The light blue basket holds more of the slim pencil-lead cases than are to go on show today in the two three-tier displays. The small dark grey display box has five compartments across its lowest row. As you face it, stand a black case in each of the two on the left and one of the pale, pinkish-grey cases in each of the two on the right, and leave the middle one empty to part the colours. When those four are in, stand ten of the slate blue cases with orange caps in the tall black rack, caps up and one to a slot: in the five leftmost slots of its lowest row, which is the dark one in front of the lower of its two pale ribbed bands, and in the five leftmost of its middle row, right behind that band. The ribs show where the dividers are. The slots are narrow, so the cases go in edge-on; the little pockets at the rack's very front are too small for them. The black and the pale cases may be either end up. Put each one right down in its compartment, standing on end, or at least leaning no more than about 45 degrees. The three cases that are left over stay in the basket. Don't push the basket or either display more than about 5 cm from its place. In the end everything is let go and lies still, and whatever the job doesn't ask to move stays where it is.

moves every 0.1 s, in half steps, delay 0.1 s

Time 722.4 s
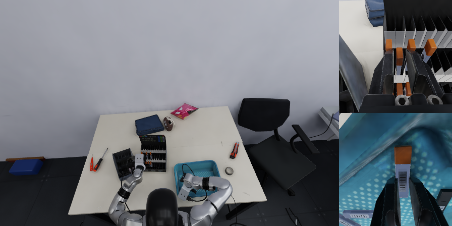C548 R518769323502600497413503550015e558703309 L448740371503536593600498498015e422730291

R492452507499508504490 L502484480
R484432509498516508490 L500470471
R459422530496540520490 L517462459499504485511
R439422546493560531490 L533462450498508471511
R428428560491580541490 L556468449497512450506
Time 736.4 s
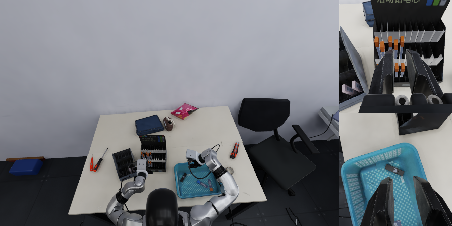C548 R517727348440580505515505599027e562695304 L456728356504538592600497497015e420728291

hold
hold
hold
hold
hold
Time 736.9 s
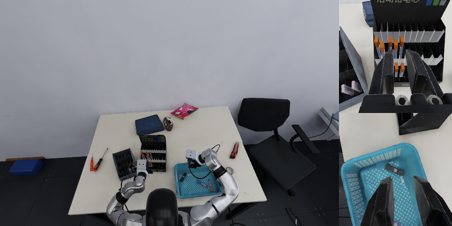C548 R517727348440580505515505599027e562695304 L456728356504538592600497496015e420728291

done
